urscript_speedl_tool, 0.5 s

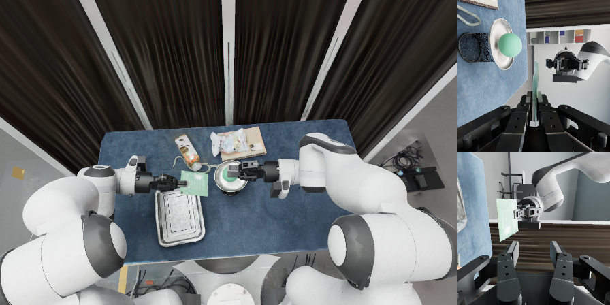R 0 886 377, -100 -1 1, 1 -100 -2, 43. L -174 936 350, 97 23 3, 23 -97 0, 5. Camera 1171, -1 89 45, 100 1 0

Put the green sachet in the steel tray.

speedl(in_tool([0.000, 0.016, -0.021, 0.01, -0.01, 0.00]), a=5) # right
rq_move(129) # right
speedl(in_tool([-0.038, -0.111, -0.002, 0.47, -0.20, 0.09]), a=5) # left
rq_move(254) # left
